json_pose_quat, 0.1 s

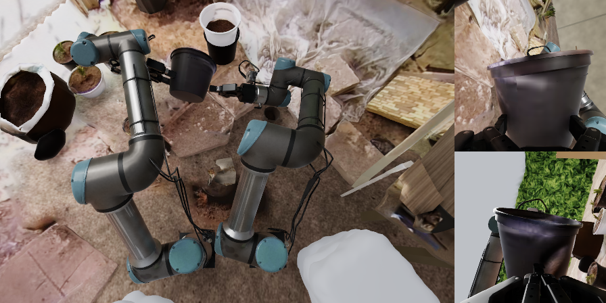R 604 57 262, -2 95 30, 25 30 -92, 0. L 618 197 307, -21 -89 -40, -25 -35 91, 88. Camera 80 -3 1160, 29 1 -96, -1 -100 -1
{"right": {"position": [0.604, 0.057, 0.262], "rotation": [0.801, -0.585, -0.081, -0.096], "gripper": 0.000}, "left": {"position": [0.618, 0.197, 0.307], "rotation": [0.548, 0.820, -0.163, -0.020], "gripper": 0.088}}

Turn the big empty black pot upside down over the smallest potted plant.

{"right": {"position": [0.600, 0.064, 0.265], "rotation": [0.805, -0.582, -0.070, -0.088]}, "left": {"position": [0.615, 0.199, 0.312], "rotation": [0.550, 0.820, -0.156, -0.024]}}
